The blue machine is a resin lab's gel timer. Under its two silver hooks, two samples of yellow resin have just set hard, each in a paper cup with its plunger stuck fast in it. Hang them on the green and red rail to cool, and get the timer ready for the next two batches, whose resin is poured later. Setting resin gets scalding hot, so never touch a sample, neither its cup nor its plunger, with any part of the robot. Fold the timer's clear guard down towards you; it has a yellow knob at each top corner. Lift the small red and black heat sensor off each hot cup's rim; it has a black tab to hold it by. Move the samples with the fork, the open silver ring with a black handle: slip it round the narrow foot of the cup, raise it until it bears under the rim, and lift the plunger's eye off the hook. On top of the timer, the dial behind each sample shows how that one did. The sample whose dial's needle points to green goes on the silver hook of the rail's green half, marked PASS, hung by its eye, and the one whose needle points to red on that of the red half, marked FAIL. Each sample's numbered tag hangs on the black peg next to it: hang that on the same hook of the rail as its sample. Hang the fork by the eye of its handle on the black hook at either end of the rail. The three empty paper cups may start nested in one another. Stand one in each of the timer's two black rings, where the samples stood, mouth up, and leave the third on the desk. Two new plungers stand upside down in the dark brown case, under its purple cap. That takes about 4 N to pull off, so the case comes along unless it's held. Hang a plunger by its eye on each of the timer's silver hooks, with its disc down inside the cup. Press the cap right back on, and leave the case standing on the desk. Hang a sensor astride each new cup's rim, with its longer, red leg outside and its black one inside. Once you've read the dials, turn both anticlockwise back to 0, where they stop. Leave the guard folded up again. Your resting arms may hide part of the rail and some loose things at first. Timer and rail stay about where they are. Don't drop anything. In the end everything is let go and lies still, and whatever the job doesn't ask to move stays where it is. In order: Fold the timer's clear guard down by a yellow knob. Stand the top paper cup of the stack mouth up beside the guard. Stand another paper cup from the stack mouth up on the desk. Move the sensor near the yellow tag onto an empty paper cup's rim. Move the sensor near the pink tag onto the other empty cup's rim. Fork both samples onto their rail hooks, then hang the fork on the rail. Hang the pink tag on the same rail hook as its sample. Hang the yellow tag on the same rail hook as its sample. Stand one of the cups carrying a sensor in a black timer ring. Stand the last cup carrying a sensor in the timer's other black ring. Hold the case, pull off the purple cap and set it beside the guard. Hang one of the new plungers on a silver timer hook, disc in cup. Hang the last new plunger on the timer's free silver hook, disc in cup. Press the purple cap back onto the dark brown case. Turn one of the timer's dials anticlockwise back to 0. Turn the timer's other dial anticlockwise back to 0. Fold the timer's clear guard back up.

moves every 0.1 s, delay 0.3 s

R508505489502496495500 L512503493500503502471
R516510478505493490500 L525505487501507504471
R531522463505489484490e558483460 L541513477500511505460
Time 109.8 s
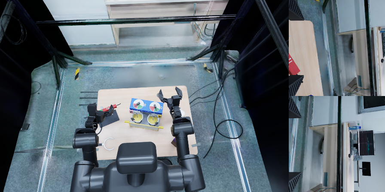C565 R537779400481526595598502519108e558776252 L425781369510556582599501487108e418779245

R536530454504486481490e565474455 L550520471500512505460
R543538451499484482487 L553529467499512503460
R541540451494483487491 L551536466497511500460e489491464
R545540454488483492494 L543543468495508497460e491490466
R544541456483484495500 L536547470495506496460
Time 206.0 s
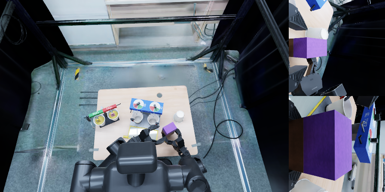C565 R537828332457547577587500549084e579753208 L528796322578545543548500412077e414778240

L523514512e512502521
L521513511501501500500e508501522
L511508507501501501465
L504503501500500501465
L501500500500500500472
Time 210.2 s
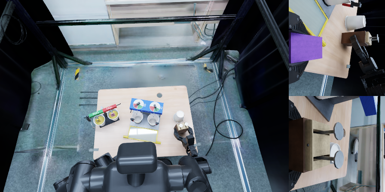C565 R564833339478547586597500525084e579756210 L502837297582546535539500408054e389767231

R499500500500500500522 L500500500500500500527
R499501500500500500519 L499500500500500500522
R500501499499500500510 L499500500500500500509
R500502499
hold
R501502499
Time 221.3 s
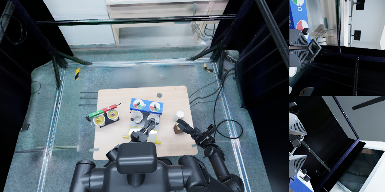C565 R551780332416464541509564576046e601751234 L511781339554519582584493446006e410776229

R520524502516496474500 L500541507501499503495
R520524501516495474500 L501538506502500501495
R519525501516495475500 L500534504502500500495
R519525502516495475500 L501529503502500500495
R515520502512497481500 L501516501
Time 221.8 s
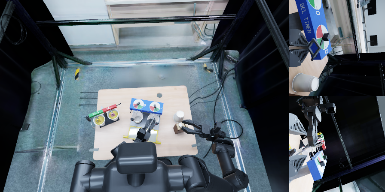C565 R560792332404498527526530592046e604749241 L511799345545531584587507451006e415778234

R512514502509498486500 L500506500e494500508
R507508501505499493500 Le494500507
R504501502
hold
hold
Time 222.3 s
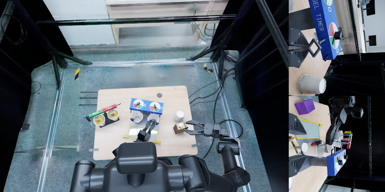C565 R567802332406525524525501597046e605748245 L511808346545530584587507451006e415778236

hold
L499502505496500501495
L500503509491500502495
L501498514489499502495
L502496516489499501495
L503496516490500501495e508502523
L502497515491500501495e506501526
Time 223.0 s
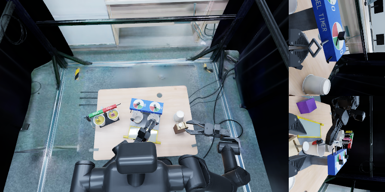C565 R567802332406526524525500597046e605748245 L511811347544539581587505451006e416779239

L500501511496500501495
L500507506
L500509500
L501504499
hold
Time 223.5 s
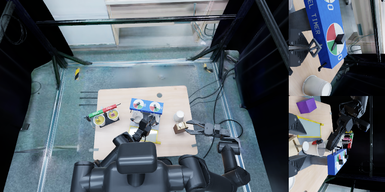C565 R567802332406526524525500597046e605749245 L512812353543550575587500450006e419780247

hold
R494503502 L500501499500500500514
R487505505 L500501499500500500511
R481506505 L496495492500500500508
R480506505 L492490485
R482506505 L488484479e480496491
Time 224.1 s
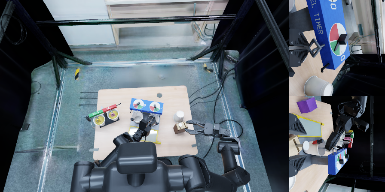C565 R566803333407526524525500597046e605749245 L512813353543550575587500450010e419779247

R483505505 L487481477e478495489
R489502503500500501468 L489483480
R494500501500500501468 L492487483
R498500500500500500475 L494494491
R498500500500500500489 L498498497
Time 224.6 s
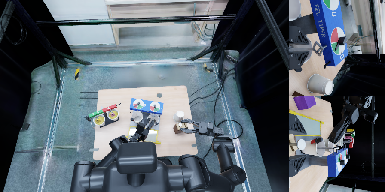C565 R559806335407526524525500597043e603751246 L507806345543550575587500450015e412778243

R498500500500500500489
R498500499500500500489
hold
hold
hold
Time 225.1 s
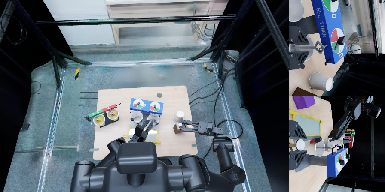C565 R558806336407526524525500597025e603751246 L506804342543550575587500450015e410778240

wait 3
R500490500
R500480500
R501466500
R500459499
R500453498
R500452497
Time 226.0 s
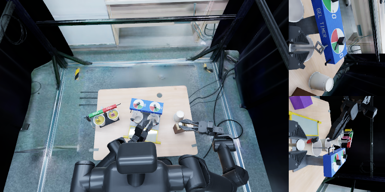C565 R558799336407526525526500597025e606746244 L506804342543550575587500450015e410777240

R500451497 L499488496501501494506
R500451498 L499476493503502487506
R494463499494501509490 L496461489505503480513
R488474499488503518490e497503494 L494453485506504476510
R485487498484504522490e494512495 L490449482508504474513
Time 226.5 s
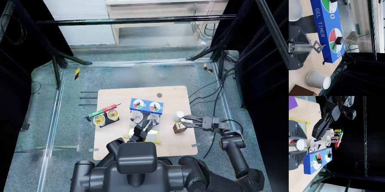C565 R558776336407526524525500597025e614733239 L506800341547547575586495449018e408776238

R484488501484505524490 L488450479509504474509
R484492501484505524490 L485451476510504475510
R484493500485505524490 L483452475511504476506
R485493500485505525490 L481455473512504478505
R485493500485505525490 L479457473513503480500e504493478
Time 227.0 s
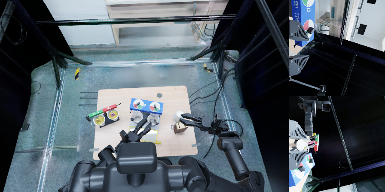C565 R552765336404500528526531591025e613733236 L502773332566509575573467440034e397770226

R484494499485505525490 L484469479510502485500e507496482
R484495499486505525490 L488479486506500490500
R484496499486505526490 L494490493503500495500
R485496499486505526490e475524483 L499497498
R484497499486504526490e473523483
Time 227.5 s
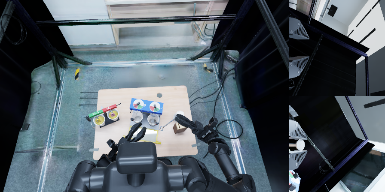C565 R544762336414468541513564576025e607741231 L493751320566470569555458428039e396766216

R484496501487504526490
R483497501487504526490
R483498501486504526490
R482498501486504526490
R482498501486503526490
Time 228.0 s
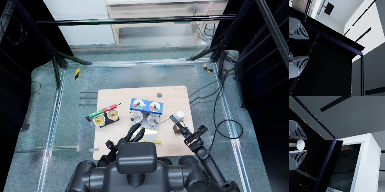C565 R537760336438447558485581557025e596751224 L492750319566467568554458427039e396765215

R481499501486503526490
R482500501486503526490e462512482
R485500501489503521490
R489499501492502516490
R495499501496501508490
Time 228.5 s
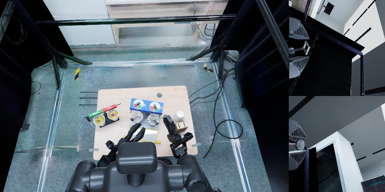C565 R528760338471444578448577536025e581758215 L492750319566467568554458427039e397766215

R498500500499501503490
hold
Re503500502
Re504500502
hold
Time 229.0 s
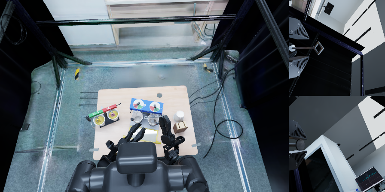C565 R525760338480446582438572532025e573760212 L493750319566467568554458427039e397766215

hold
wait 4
L510499508501501500500
L521497516
L527493523501502500500
L529491526
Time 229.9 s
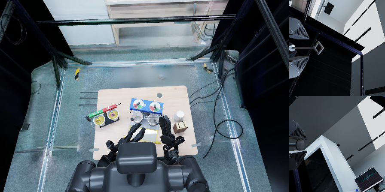C565 R525760338480446582438572532025e574760212 L493750320566467568554458427039e398766216

L522490523
L517491517
L509496509501500501461
L503498504501500500461
L500501501500500500470
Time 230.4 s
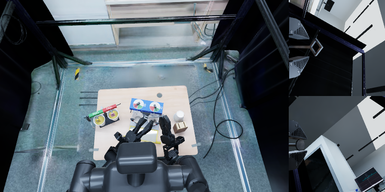C565 R525760338480446582438572532025e574760212 L505746330567466566552459426039e407774225

L500500500500500500489
L500500500500500500495
L500500500500500500495
R500500500500500500525 L500500500500500500495
R500500500500500500525
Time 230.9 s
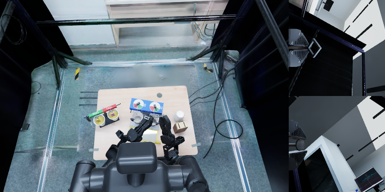C565 R525760338480446582438572532025e574760212 L507746332567466566553459425006e409775227

R500500500500500500521
R500500500500500500509
hold
hold
hold
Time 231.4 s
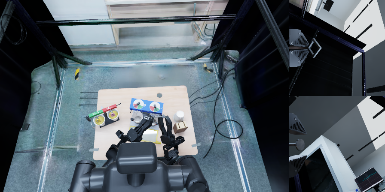C565 R525760338480446582438572532048e574760212 L507746332567466566553459425006e409775227

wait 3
R507510492500500499500
R514521484
R506540480497498486518
R495549479494496475518
R488548482494496471532 L495512505497495504495
R483544485494495470523 L489524511494491508495
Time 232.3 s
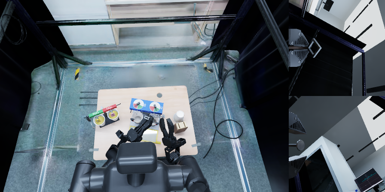C565 R527765334478447582441574532051e576758211 L507746332567466566553459425006e409775227

R483541487495495470527 L481538517490486513495
R485538487497494471518 L476546521488482517495
R487537488499493471517 L474547520487481518495
R489536488499492471511 L473545518487482518495
R491536488500491471509 L472541515488483519495
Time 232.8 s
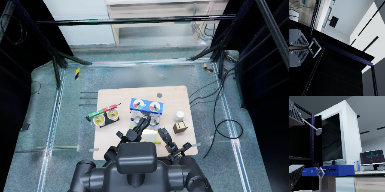C565 R520789326449474582485597521089e582752209 L502757337559483579569461439006e408774224

R492534488501490471505e508495502 L471539513488484520495
R493534489502490471500e507496502 L470536511488485521495
R495532489502491471500 L470534510488486521495
R494530486503492471500 L478534509493490515495
R491527482504492471500 L487535509498494508495
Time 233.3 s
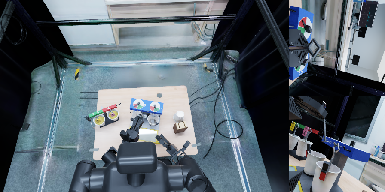C565 R514808320431507572534591523105e587749210 L488781346531520593594482473006e410773220

R489525476504494471500 L495542506500497504495
R488522474505496472500 L499540505502499501495
R486519468506498472500 L501536504502500500495e498503510
R485516466507499472500 L500531504502500500495e497503512
R482513462507501474500 L499517502
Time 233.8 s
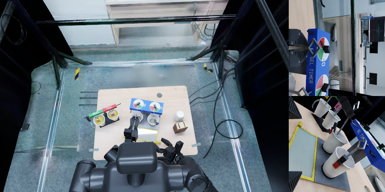C565 R512824312437541566573558535105e589747209 L480799350514531594599498486006e414775222

R482512461508502474500 L499508500
R484510466506502480500
R487507473503502486500
R494504487501501493500 Le494500504
R496502494 Le494500504
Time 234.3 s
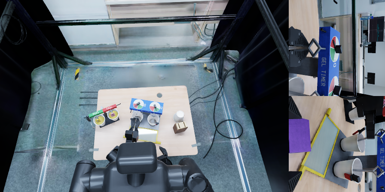C565 R506832296463556574592509539105e581745201 L480808351514528595599498486006e413776225

hold
hold
hold
hold
hold
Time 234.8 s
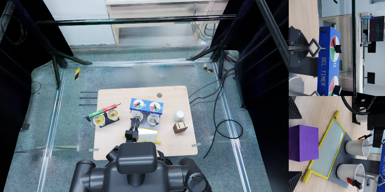C565 R504833292469558575592500538105e576746198 L480808351514528595599498486006e412776227

hold
R495507508 L501502504495500501495
R491514516 L502503509491501503495
R488514522 L502497515490501502495
R489513522 L502496517490500502495
R493507514501500501466 L502495516491500502495
R497502506501500501466 L502495515492500501495e505505525
R498501501500500500470e506503507 L501502510496500500495e498502518
R498500501500500500483e507503507 L500506506
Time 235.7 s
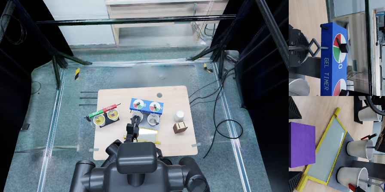C565 R500840299469558575592500538104e572752201 L481811356514546588599500485006e414777232

R499499501500499500489 L500510499
R500499500500500501489 L501504499
R500499500500500501489
hold
hold
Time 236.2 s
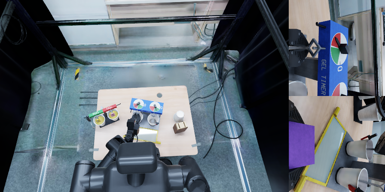C565 R499840299469558575592500538084e573753203 L481813359513550586599500485006e415778237

hold
R500488500 L500500499499500500514
R500475501 L500500499499500500509
R511462509500497501490 L498493491500499500506
R522458515499494502490 L497485482
R535458524498492502490 L497478473500502499500e481493485
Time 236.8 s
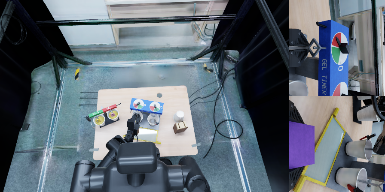C565 R499837299469558575592500538084e575752204 L481813359513551585599500484010e414778237

R541461528498490503490 L497473470500504498500e476491484
R547462532499492502490 L501466482501512493509
R549466532499494500490 L506462494500519487509
R550470532500498499490 L501462510502521488513
R553474532501502498490 L501464517502522489509
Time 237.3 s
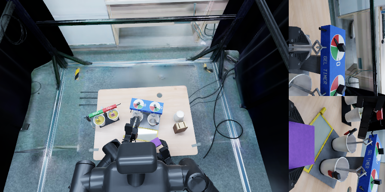C565 R515817310455560566586508550084e594740207 L482802347524550583597494476015e405775234

R555479530502507498490 L498472530503524496510
R556482530503510497490 L495478541505524503507
R557485530503513496490 L492486549506522509505
R558488530503514496490 L493491550507520513500
R552492528503514497490e489513495 L494496541506515512500
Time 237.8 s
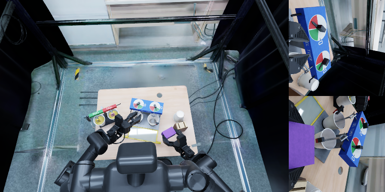C565 R538806324458560568588507547084e603730210 L485789353561544566578481440030e391769245

R546496528503513497490e490518499 L496498530504510509500
R525504521502507498490 L498501514502505505500
R508512515 L499499505
R500510507
R500503503 Le503503498
